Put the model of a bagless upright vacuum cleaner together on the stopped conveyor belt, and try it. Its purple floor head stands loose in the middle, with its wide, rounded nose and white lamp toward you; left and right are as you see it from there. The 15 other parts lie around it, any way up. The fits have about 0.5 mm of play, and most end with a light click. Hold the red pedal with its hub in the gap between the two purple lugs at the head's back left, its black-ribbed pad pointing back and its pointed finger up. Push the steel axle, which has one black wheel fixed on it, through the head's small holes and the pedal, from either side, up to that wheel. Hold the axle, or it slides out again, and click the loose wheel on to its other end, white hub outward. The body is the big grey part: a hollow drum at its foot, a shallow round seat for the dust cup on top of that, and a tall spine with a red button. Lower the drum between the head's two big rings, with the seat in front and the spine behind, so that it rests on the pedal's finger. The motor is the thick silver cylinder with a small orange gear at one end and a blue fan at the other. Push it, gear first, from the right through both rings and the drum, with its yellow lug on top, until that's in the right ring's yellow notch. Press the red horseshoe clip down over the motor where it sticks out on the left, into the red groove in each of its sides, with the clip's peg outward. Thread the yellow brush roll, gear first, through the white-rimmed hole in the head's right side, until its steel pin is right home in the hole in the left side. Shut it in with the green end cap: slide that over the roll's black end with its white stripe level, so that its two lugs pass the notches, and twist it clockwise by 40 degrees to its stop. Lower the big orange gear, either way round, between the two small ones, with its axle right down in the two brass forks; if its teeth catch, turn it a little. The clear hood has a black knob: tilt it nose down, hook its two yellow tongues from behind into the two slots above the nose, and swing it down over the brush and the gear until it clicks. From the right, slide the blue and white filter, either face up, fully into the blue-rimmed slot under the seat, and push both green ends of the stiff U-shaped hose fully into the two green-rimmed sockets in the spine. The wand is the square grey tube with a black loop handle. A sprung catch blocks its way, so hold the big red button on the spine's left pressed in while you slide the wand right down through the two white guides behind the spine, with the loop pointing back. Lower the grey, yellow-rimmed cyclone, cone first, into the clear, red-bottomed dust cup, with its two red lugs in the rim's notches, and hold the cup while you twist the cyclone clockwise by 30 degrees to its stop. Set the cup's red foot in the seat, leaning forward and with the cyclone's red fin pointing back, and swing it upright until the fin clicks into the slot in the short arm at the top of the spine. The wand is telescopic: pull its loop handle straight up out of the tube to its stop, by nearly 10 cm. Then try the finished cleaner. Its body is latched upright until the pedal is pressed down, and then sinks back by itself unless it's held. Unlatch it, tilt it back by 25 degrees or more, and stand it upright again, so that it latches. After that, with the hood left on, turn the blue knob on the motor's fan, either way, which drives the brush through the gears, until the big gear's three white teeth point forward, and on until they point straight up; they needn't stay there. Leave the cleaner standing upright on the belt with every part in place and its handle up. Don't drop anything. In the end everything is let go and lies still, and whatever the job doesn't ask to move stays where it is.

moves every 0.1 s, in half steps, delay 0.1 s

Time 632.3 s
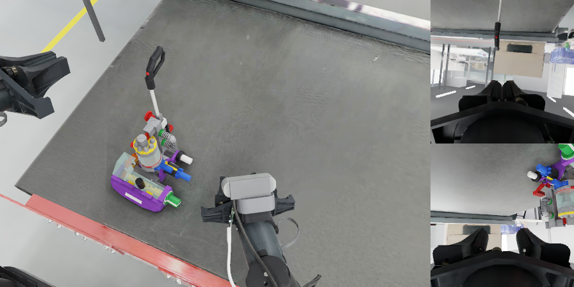C560 R511638314483546587402497482039 L446579330553532578416512553000

R432468534510472505500 L514572510481506512500
R418462544510466505500 L518594514473506514500
R412460544512462504500 L521604516470508516500
R411456542512460504500 L518606514467508515500
R411454540513460506500 L521610516466508513500
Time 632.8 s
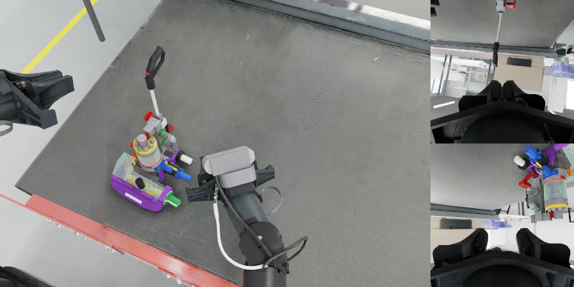C560 R502636324470543585405498468039 L445590331553544573416514552000

R410450539513460506500 L522612513464508512500
R408446535513460506500 L521612511463508510500
R411444530515460507500 L518606508462506508500
R410444528514460508500 L515608505459506505500
R411442530514460508500 L513612501456506502500
